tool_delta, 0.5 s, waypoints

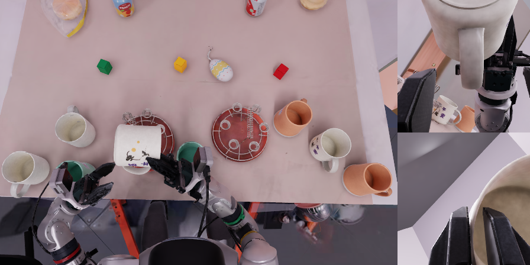R -83 542 89, -67 -67 33, -9 51 85, 9. L -188 623 63, 77 -46 44, 14 -55 -82, 54. Camera 853, 2 97 26, 100 -2 0

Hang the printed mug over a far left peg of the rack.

R500498501501500500491 L479500561498502499501
